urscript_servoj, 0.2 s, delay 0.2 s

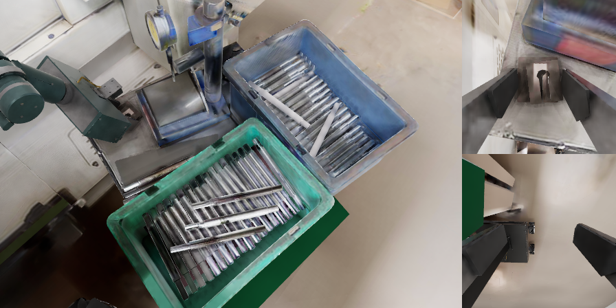R joints -70 73 100 -112 17 134 -5, 426 -415 173, -1 1 -100, 3 -100 -1, 80. L joints -95 -98 110 -97 6 78 0, 548 281 13, 42 -14 -90, -33 -94 0, 49. Camera 289 -81 668, 39 19 -90, 46 -89 1
servoj([-1.2216, 1.2816, 1.7418, -1.9526, 0.2979, 2.3363, -0.0880]) # right
rq_move(0) # right
servoj([-1.6603, -1.7049, 1.9165, -1.6846, 0.1022, 1.3565, 0.0011]) # left
rq_move(97) # left

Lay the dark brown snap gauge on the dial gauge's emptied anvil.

servoj([-1.2262, 1.2783, 1.7451, -1.9549, 0.2993, 2.3352, -0.0897]) # right
servoj([-1.6643, -1.7043, 1.9184, -1.7203, 0.1018, 1.3968, 0.0050]) # left
rq_move(132) # left
